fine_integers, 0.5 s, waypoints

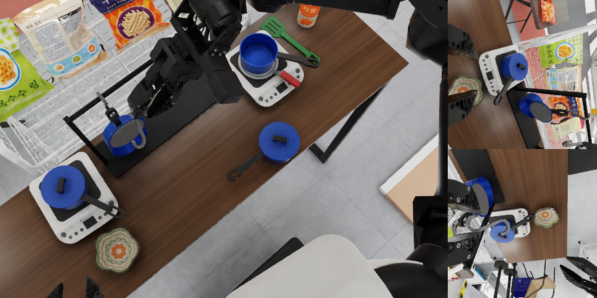R 510 -50 296, 9 64 -76, 18 74 65, 30. L 366 242 207, 73 -37 -57, -46 -89 -1, 47. Camera 174 47 1040, 24 -21 -95, -66 -75 0
51021,-5020,29579,3133,29145,10790,2956,36631,24220,20718,25350,-6183,13333,4654

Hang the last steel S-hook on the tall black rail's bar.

52038,-6225,30777,-2108,27760,10355,53,36640,24227,20725,25352,-6180,13338,4566
